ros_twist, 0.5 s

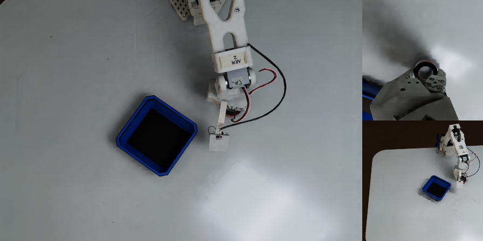R 203 41 18, -1 -2 -100, 24 97 -2, 43. Camera 350 -40 688, -18 -1 -98, 7 100 -3

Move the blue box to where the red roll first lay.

twist: {linear: {x: 0.003, y: -0.001, z: 0.001}, angular: {x: 0.00, y: 0.01, z: 0.00}}
gripper: {position: 0.058}
